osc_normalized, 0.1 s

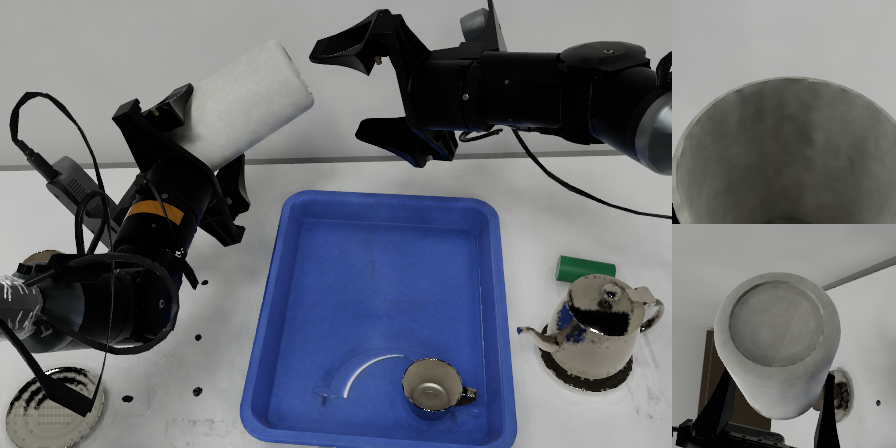R 526 -11 246, 46 84 -28, 12 -38 -92, 100. L 537 129 197, 98 -18 -4, 12 45 88, 80. Camera 13 -1 620, 68 1 -73, -1 -100 -3

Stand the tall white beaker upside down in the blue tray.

[0.000, 0.000, 0.000, 0.000, 0.000, 0.000, -1.00, 0.001, 0.002, -0.003, 0.000, 0.000, 0.000, -0.28]
